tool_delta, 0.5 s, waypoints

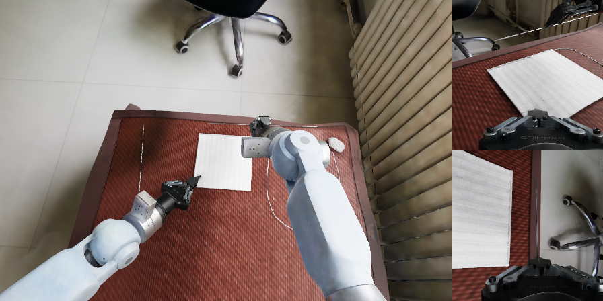R 70 737 412, -22 73 65, 4 -65 76, 2. L -79 791 271, 53 52 67, 79 0 -62, 0. Camera 801, 0 91 41, 100 0 0

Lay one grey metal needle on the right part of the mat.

R423479509498500499498 L522490477507491492523
